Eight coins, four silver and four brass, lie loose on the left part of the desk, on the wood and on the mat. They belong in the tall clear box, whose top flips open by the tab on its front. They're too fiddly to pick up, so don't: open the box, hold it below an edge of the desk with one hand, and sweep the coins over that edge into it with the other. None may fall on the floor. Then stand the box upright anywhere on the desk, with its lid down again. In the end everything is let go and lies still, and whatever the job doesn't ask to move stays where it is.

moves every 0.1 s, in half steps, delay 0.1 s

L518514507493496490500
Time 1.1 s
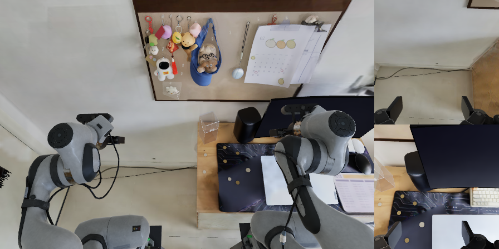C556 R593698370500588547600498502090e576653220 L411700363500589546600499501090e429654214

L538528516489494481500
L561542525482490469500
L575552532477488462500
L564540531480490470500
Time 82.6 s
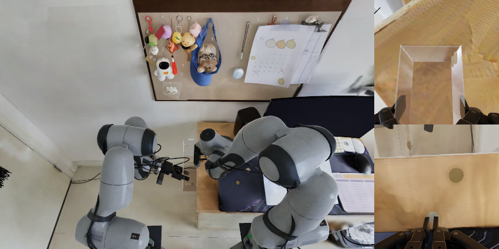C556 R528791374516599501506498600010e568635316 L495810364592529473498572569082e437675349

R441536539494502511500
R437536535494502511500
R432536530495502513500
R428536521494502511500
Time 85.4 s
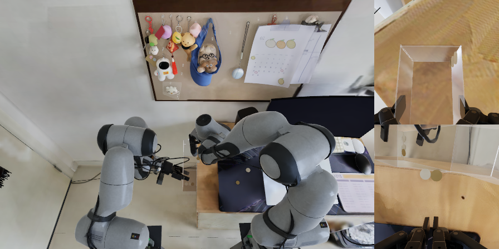C556 R526781386515599501488501599010e569635316 L495810364592529473498572569082e437675350

R595504517502480495500
R596506519503480497500
R598506520504480498500
R593506518502480499500
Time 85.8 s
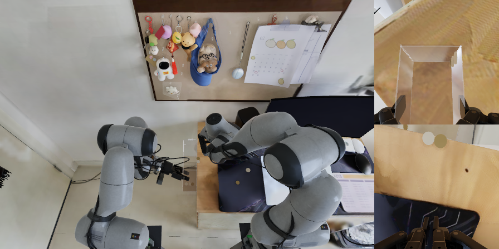C556 R540781389517599503478501598010e572634314 L495810364592529473498572569082e437675350

R593506518502480499500
R588506516502480499500
R578506514504482498500
R566508510504484498500
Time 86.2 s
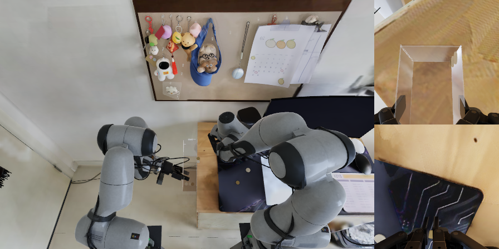C556 R552781391516599504470501595010e575633312 L495810364592529473498572569082e437675350

R556508508501486497500
R546508506501488497500
R540506506501490497500
R534508507502492499500
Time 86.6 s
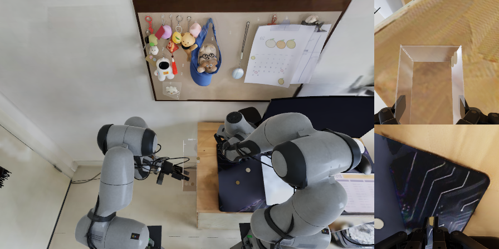C556 R559781392516599505466501594010e577632311 L495810364592529473498572569082e437675350

R531508506502492499500
R530508504502492499500
R530508504502492499500
R532508503502492499500
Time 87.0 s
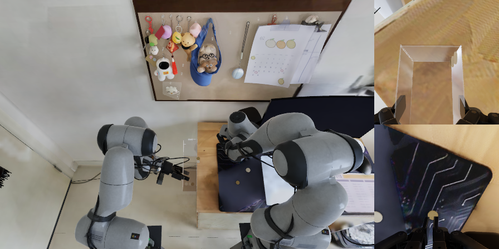C556 R562781393516599506463501593010e578632311 L495810364592529473498572569082e437675350

R526508504501494497500
R521508502
R514508502
R512508501
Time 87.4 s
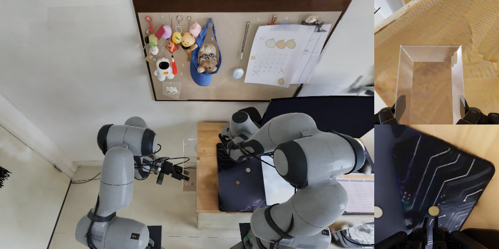C556 R563781393516599506462501593010e578632311 L495810364592529473498572569082e437675350

R512508501
R512508501
R512508501
R509508500
R504508500
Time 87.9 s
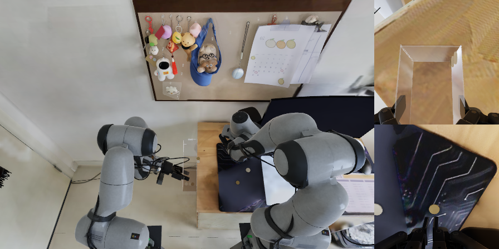C556 R565781393517598506461501592010e578632311 L495810364592529473498572569082e437675350

R500506500
R496506500
R494506501
R492504501
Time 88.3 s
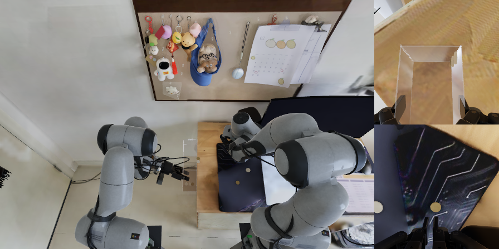C556 R566781393517598507460501592010e579632311 L495810364592529473498572569082e437675350

R493504503
R495504502
R495504502
R495504502
R495504502
R499514507
R503524512
R503536512
R500546511
R500548511
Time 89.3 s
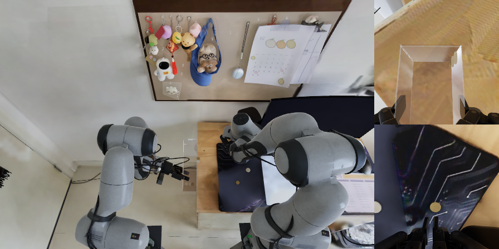C556 R566783393517598508460500592010e580633313 L495810364592529473498572569082e437675350

R499544512
R498536514
R497530517
R495528518
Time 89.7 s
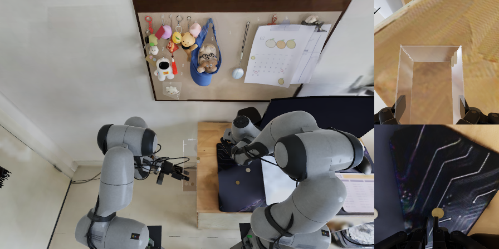C556 R567788392517598507460500592010e581635316 L495810364592529473498572569082e437675350

R495528518
R495530518
R495530518
R490530517
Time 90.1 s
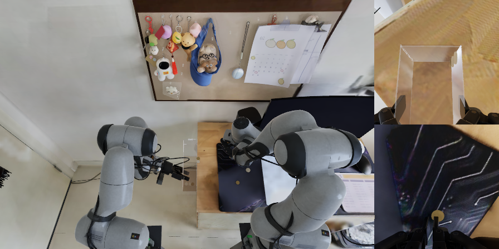C556 R567790392516598507460500592010e581635318 L495810364592529473498572569082e437675350

R485530515
R474530510498504501500
R460530504498508501500
R448530501496510502500
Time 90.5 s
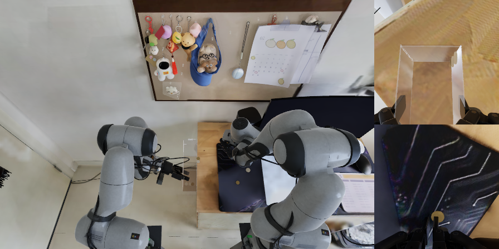C556 R565790393517598508462499592010e580636319 L495810364592529473498572569082e437675350

R441532495496512502500
R438532493494512501500
R438532488494512501500
R435534487494514501500
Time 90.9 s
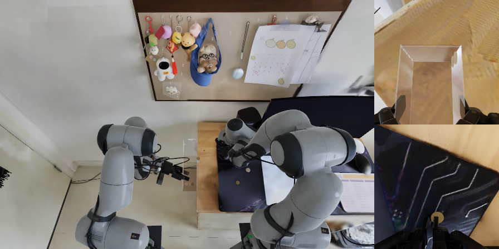C556 R558790392517598509466497594010e578636319 L495810364592529473498572569082e437675350

R434534485492514501500
R434534483491514500500
R433534482489516500500
R430534481489516500500
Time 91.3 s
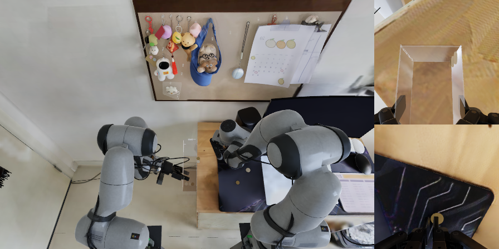C556 R552790391517598509470496595010e576636319 L495810364592529473498572569082e437675350

R429534479490516502500
R429534479490516502500
R429536479490516502500
R431536478490516502500
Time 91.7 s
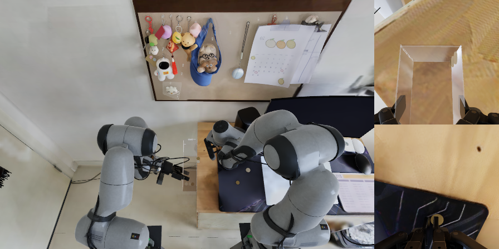C556 R543790390518598509476496597010e573637320 L495810364592529473498572569082e437675350

R433536477489516500500
R438536479487514501500
R443536479487512501500
R447538480488512503500
